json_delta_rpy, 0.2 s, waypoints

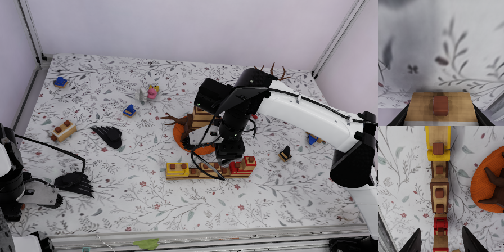R 253 -10 111, -1 -1 -100, 100 1 -1, 53. L 160 514 17, 0 26 -96, -100 0 0, 63. Camera -122 206 699, 62 -18 -77, -10 -98 15

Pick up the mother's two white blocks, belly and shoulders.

{"right": {"position": {"x": 0.0, "y": 0.1, "z": 0.0}, "rotation": {"roll": 0.0, "pitch": 0.0, "yaw": -0.1}, "grip": 0.56}, "left": {"position": {"x": 1.9, "y": -2.1, "z": 23.7}, "rotation": {"roll": -0.6, "pitch": -0.1, "yaw": 1.4}, "grip": 0.53}}
